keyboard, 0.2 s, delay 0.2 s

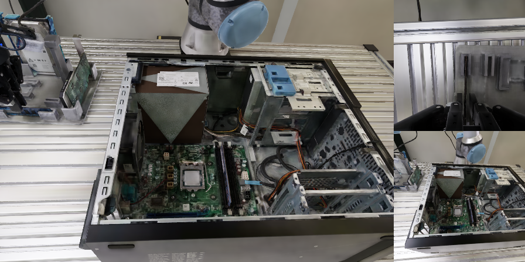R -368 414 411, 0 100 0, -1 0 100, 14. Camera 462, 5 76 65, 100 -7 0

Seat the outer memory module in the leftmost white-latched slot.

> a1 f1 x1
